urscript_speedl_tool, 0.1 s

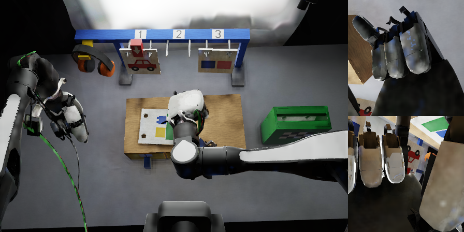R -13 757 255, -34 94 2, -6 0 -100, 47, tips 39 111 70, 42 38 76, 26 76 4, 40 74 -8, 53 73 -26. L -303 730 214, 85 24 -46, -21 97 12, 20, tips 37 -96 70, 36 -50 71, 20 -73 12, 33 -72 -2, 47 -71 -16. Camera 862, -7 93 35, 100 7 0

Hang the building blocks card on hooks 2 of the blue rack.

speedl(in_tool([0.000, 0.000, 0.000, 0.00, 0.00, 0.00]), a=5) # right
rq_move(114) # right
set_thumb([0.000, 0.000, 0.000]) # right
set_index([0.000, 0.000, 0.000]) # right
set_middle([0.000, 0.000, 0.000]) # right
set_ring([0.000, 0.000, 0.000]) # right
set_little([0.000, 0.000, 0.000]) # right
speedl(in_tool([-0.019, 0.006, -0.006, 0.01, -0.43, -0.08]), a=5) # left
rq_move(188) # left
set_thumb([0.000, 0.000, 0.000]) # left
set_index([0.000, 0.000, 0.000]) # left
set_middle([0.000, 0.000, 0.000]) # left
set_ring([0.000, 0.000, 0.000]) # left
set_little([0.000, 0.000, 0.000]) # left
